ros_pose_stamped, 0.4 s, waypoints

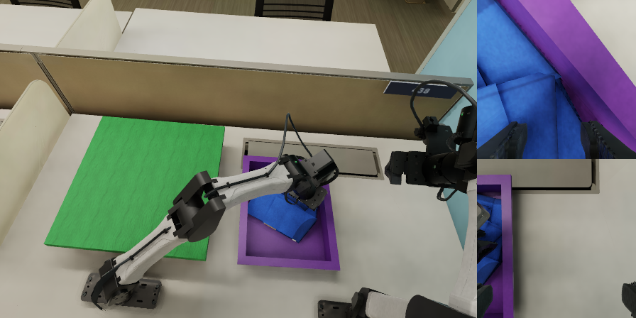R 276 -352 315, 46 1 -89, 2 -100 0, 81. L 312 -195 57, 16 -42 -89, -62 -75 24, 33. Camera -92 12 858, 55 3 -84, 10 -99 3
right_pose: {position: {x: 0.2755, y: -0.3522, z: 0.3148}, orientation: {x: -0.971, y: -0.010, z: -0.238, w: 0.004}}
right_gripper: {position: 0.0811}
left_pose: {position: {x: 0.3123, y: -0.1954, z: 0.0570}, orientation: {x: 0.923, y: -0.309, z: 0.146, w: 0.178}}
left_gripper: {position: 0.0329}

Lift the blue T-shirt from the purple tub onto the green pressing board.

right_pose: {position: {x: 0.2755, y: -0.3522, z: 0.3149}, orientation: {x: -0.971, y: -0.010, z: -0.238, w: 0.004}}
right_gripper: {position: 0.0812}
left_pose: {position: {x: 0.3094, y: -0.1936, z: 0.0359}, orientation: {x: 0.924, y: -0.311, z: 0.140, w: 0.174}}
left_gripper: {position: 0.0325}
